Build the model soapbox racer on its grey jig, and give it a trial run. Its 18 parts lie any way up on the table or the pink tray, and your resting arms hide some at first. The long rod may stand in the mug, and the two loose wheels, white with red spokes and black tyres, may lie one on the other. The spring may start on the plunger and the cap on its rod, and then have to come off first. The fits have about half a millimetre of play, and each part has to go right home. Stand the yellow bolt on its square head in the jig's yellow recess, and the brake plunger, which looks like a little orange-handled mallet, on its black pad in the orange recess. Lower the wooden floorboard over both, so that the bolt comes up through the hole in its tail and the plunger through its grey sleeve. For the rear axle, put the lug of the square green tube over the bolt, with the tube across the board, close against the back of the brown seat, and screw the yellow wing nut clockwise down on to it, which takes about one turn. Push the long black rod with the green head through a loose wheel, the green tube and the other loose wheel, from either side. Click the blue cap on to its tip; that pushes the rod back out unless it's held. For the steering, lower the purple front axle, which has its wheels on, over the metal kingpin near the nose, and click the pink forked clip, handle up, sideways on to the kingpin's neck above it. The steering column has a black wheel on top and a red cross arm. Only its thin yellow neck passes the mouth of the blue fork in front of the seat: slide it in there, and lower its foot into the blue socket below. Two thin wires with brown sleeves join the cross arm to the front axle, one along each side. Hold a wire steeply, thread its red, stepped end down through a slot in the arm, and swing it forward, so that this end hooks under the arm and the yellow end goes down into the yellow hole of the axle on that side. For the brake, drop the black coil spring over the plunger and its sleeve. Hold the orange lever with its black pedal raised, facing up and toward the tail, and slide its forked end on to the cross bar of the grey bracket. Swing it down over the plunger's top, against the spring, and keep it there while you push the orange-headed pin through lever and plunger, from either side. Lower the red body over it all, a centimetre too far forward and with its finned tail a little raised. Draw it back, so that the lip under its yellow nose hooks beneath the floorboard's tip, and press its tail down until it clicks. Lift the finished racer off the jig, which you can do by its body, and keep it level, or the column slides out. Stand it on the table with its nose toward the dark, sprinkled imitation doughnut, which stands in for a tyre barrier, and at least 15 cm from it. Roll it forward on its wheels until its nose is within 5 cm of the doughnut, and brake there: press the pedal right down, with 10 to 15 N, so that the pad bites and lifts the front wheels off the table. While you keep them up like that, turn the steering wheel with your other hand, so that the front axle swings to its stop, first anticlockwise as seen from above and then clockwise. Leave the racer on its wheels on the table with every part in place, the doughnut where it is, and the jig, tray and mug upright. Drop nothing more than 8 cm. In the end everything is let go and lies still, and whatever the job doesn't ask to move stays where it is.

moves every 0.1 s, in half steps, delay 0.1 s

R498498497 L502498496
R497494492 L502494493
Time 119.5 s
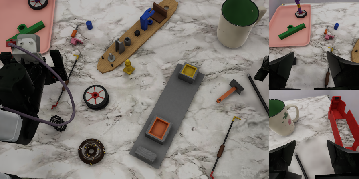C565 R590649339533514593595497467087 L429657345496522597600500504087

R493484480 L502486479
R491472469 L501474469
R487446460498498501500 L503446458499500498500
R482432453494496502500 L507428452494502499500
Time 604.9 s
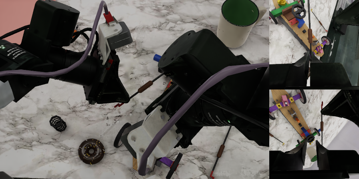C565 R508613300449582526444445562024 L484626303585553500530451418003

R449518539520502500500
R459526546516506501500
R471520542512506503500
R476516538511504504500
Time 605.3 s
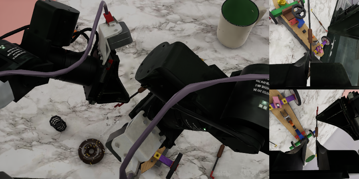C565 R503615302450581530441442556024 L484626303585553500530451418003

R481508532511504504500
R485506526510504503500
R487504522508504504500
R488504521508504504500
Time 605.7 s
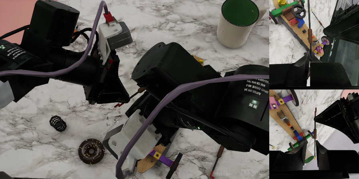C565 R501616304449580531441441555024 L484626303585553500530451418003

R488506521507504502500
R488506521507504502500
R490504520507504502500
R494502515506504501500
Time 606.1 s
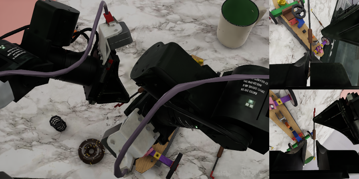C565 R501617305449580532442440555024 L484626303585553500530451418003

R496498508
R498496504
hold
hold
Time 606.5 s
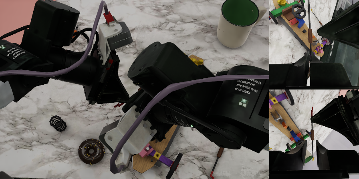C565 R500617307449579535443439554024 L484626303585553500531451418003

hold
R500498497
R500498497
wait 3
R500502503
R499506506
R495514514
R493522518
R492524519500500503500
R491526514
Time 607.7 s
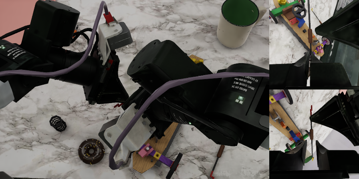C565 R500618308450579536443439555024 L484626303584554500531451418003

R490526510
R490526510
R490524507
R493526508
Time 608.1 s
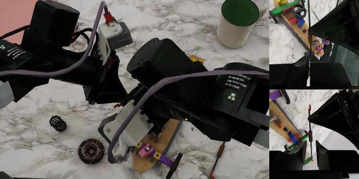C565 R499620311449578536444438555024 L484626303584554500531451418003

R492524506
R494522505
R494522502
R497518500
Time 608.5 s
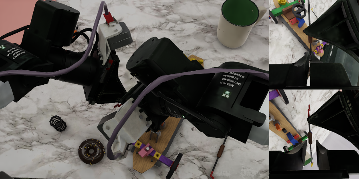C565 R499622312449578537444438555024 L484626303584554500531451418003

R496516498
R498516497
R498514497
R498514497
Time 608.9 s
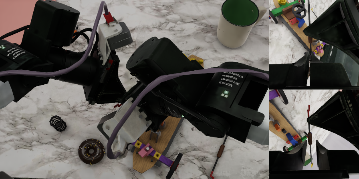C565 R498622312449578537444438555024 L484626303584554500531451418003

R499514498
R499510498
R499504498
hold
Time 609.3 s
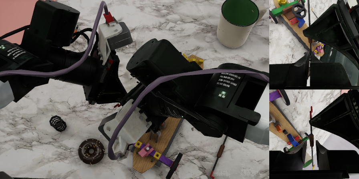C565 R498624312449578535443438555024 L484626303584554500531451418003

hold
R500498500500500500476
R500498500500500500476
R500498500500500500484
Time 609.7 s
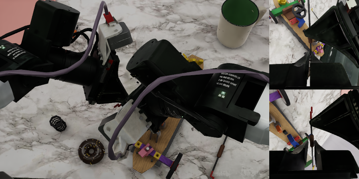C565 R498624312448578535443438555013 L484626303584554500531451418003

R500498500500500500491
R502498499500500500491
R500498500500500500491
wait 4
L500500500500500500514
L500500500500500500510
L500500500500500500508
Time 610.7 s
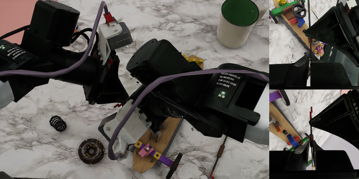C565 R498624312448578535443438555010 L484626303584554500531451418009

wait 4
L498500501
L497498502
L491490504
L485482506
R498494497 L477464512
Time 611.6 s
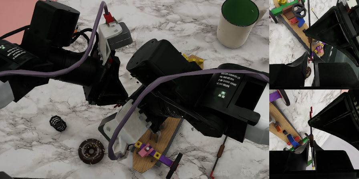C565 R498624312448578535443438555010 L484626302584554499531451419013

R492488493 L474444519
R480468487 L485420529506502495500
R470448487 L493410530505506494500
R453420481 L511398534505508494500
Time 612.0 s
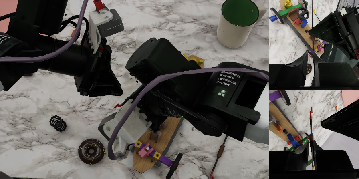C565 R497622312449579534443439555010 L481618306584554503533453418013

R445406471 L520392540502510493500
R460412470490514500491 L529376545505510494500
R477428470480524500491 L532364546505510494500
R515470476463544501491 L530354540507510492500
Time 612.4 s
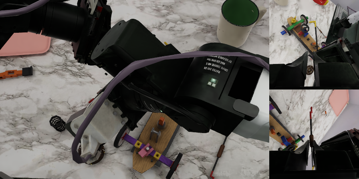C565 R487607309445576534445436554010 L485600315586551504530457415013

R543502480451560502491 L526352531508512491500
R564532479438574504491 L524378519506516491500
R576542481433584508491 L526404511504520492500
R576540481430590510491 L533472510498528494500
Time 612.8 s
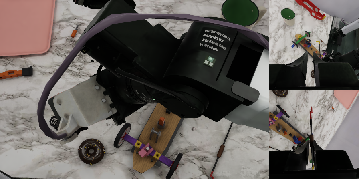C565 R491606306451582531462449577010 L490575324589544507524466409013

R568536474430592513491 L541524514493536498500
R559530463429592516491 L551592524484540502500
R554526459429592516491 L559624535483542500500
R549522455430594513491 L555652536478536504500
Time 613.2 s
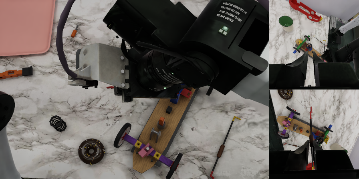C565 R501611305458587524503475597010 L496577331590543495512465407013

R548520451430594510491 L548658534477532502500
R546516448429596509491 L538664524477524502500
R542512446429596506491 L532666519478518501500
R540506447429596506491 L520666503480514500500
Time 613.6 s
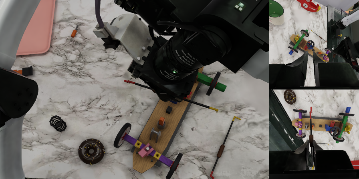C565 R508613301461591515546505589010 L501603336585547477504451413013

R536500445430596503491 L514654495486512498500
R532496446430596503491 L504650479488512497500
R529490448431596502491 L499642468489510496500
R525484451430596500491 L493628458490510493500
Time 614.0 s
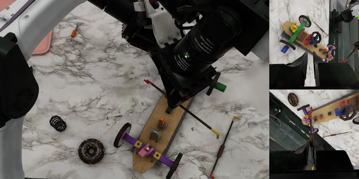C565 R512614297464593504579528555010 L501630332581549467505438422013

R523478455430596500491 L491610452491510492500
R520474457430596500491 L491578459497508490500
R519472458429596499491 L495556464499506488500
R517472462429594496491 L499530476502506486500
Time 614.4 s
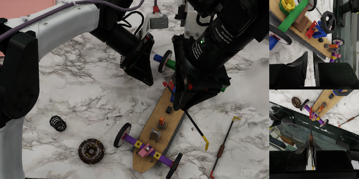C565 R514612294463593494592538505010 L497650324578549461506431428013

R515470466428594494491 L504508485502504486500
R514490482432584493491 L508490494505504486500
R515508494434576492491 L509482496503504488500
R514540512446558491491 L508480494503504488500
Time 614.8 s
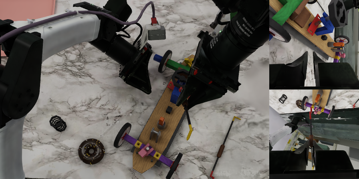C565 R515609294459590485584531456010 L496655322578548460506431428013

R512566529453542491491 L507480492502504489500
R507588542463526491491 L507480492502504489500
R504602552472514493491 L506478491500504490500
R505592546482506496491 L504480492500502490500
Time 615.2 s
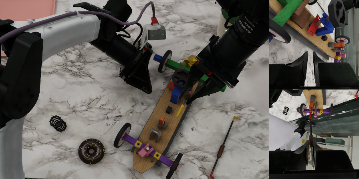C565 R518617300459588475574516435010 L496655322578548460504432427013

R505578536489502498491 L504482495500502493500
R507558522493500500491 L502488496
R510550513494498502491 L502494499
R510538503494498502491
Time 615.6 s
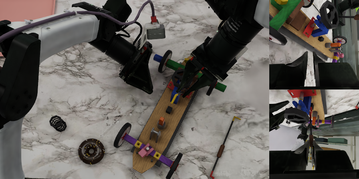C565 R518628308460588473572512432010 L497653321580544459501432427013

R509530498493498500491
R506522491493498500491
R503516488493498500491
R504512485492498499491
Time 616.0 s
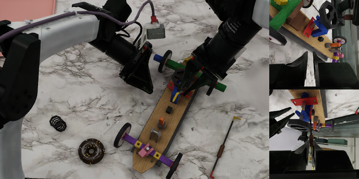C565 R519632310459588474572513432010 L497653321580544459500432427013

R504512485492498499491
R505510484492498499491
R504510485492498499491
R504510485492500499491
R503508488493500500491
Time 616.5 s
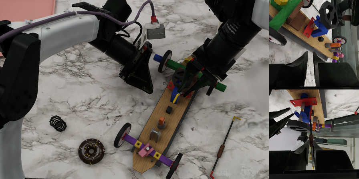C565 R519632309460587473573512432010 L497653321580544459500432427013

R501504492
hold
hold
hold
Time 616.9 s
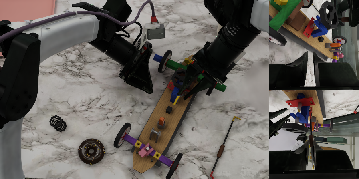C565 R519633308460587471573511432010 L497653321580544459500432427013

hold
R503500500
R504502502500498497491
R505506504
R505506504
R505504504
R505502504
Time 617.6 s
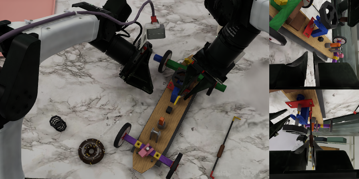C565 R520634308460586470573510432010 L497653321580544459500432427013

R504500502
R504500502
hold
hold
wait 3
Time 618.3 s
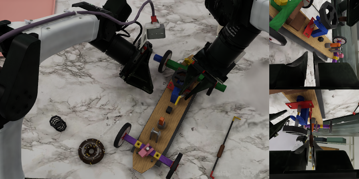C565 R520634308460587470573510433010 L497653321580544459500432427013

hold
hold
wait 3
R500498503
R498500504
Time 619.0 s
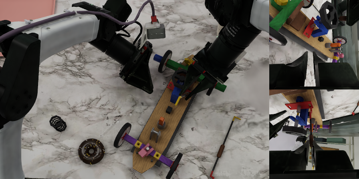C565 R520634308461587470573510433010 L497653321580544459500432427013

R501504504
R500506503
R500506503
R500506503
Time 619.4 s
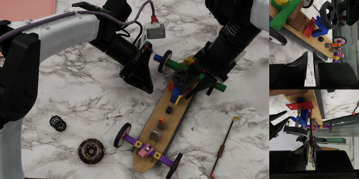C565 R521635309461587470573510433010 L497653321580544459500432427013

R501508504
R501510504
R502510506
R502512506
R499512506
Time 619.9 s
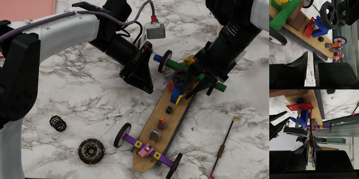C565 R521635309461587470573510433010 L497653321580544459500432427013

R499512506
R501512504
R501512504
R501510504
R501510504
R500510503
R501510502
R501510502
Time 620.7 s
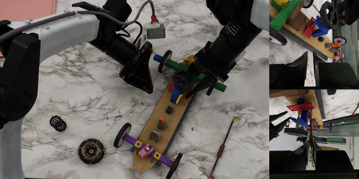C565 R521635310460587470573510433010 L497653321580544459500432427013

hold
R501494494
R500492493
R500492493
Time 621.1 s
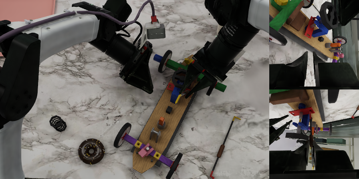C565 R521637310461587470573510433010 L497653321580544459500432427013

R500494493
R498492494
R498492494
R499490496
R499490496
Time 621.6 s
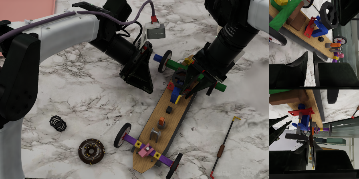C565 R521638310461587470573510433010 L497653321580544459500432427013

R499492496
R499492496
R499494496
R499496496
hold
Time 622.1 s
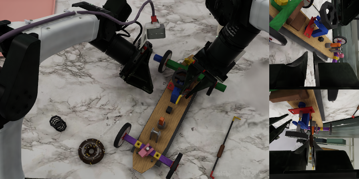C565 R521637310461587471573511433010 L497653321580544459500432427013

hold
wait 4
R502500499498498501491
R503500498498494501491
R506500498500490503491
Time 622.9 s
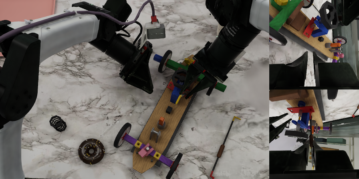C565 R521636310460587470573511433010 L497653321580544459500432427013

R508502497500486503491
R508504501501484502491
R508506507502486499491
R504510509505488496491
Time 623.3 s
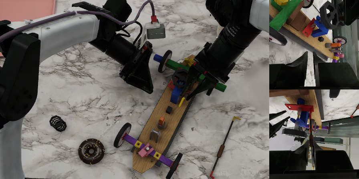C565 R521636309460586469576513437010 L497653321580544459500432427013

R501516512508492494491
R500522513511494492491
R501526514516496488491
R501528512520498487491
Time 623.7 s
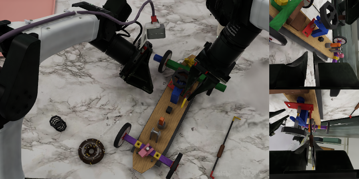C565 R522635308460586469578514438010 L497653321580544459500432427013

R499526508522498486491
R498520507522500486491
R499518508522502486491
R499520508522502486491
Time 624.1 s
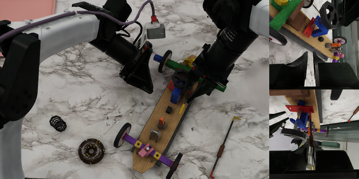C565 R521637308464590475579515441010 L497653321580544459500432427013

R499520508522502486491
R499520508520502487491
R499520508520504487491
R499518508517502490491
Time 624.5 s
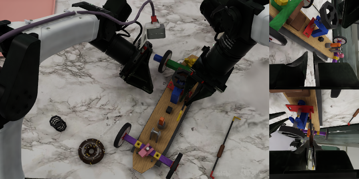C565 R521638306466592482579517442010 L497653321580544459500432427013

R499516508514502489491
R500514510510502490491
R500514510507502492491
R500512510507502492491
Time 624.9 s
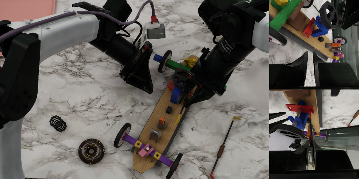C565 R520639306468594486579518442010 L497653321580544459500432427013

R500512510505502494491
R500512510505500494491
R500512510505500494491
R502512509505500494491
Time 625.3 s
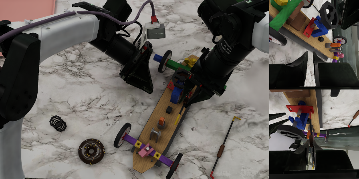C565 R520639306469594486579518442010 L497653321580544459500432427013

R500510507
R502508506
R501506504
R501504502
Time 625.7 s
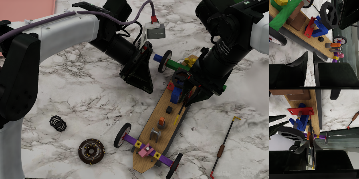C565 R521640307471595488580517442010 L497653321580544459500432427013

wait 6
R501504502500498500491
R501506502
R501506502500496500491
R501504502
hold
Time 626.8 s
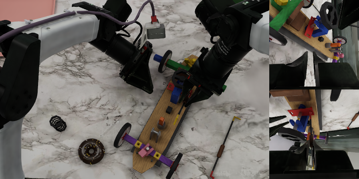C565 R521641307471595488580517442010 L497653321580544459500432427013

hold
hold
hold
R501500502502498499491
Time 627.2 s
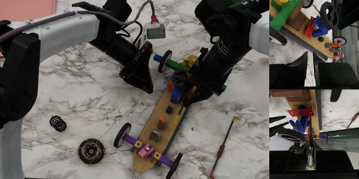C565 R521641307472595488580517443010 L497653321580544459500432427013

R500500503
R500502503505500496491
R500502503508502497491
R498504501511502494491
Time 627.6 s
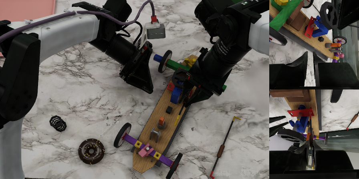C565 R521641307472595488581517443010 L497653321580544459500432427013

R499504498511502494491
R498502497512502493491
R497494500514506495491
R497492500516506495491
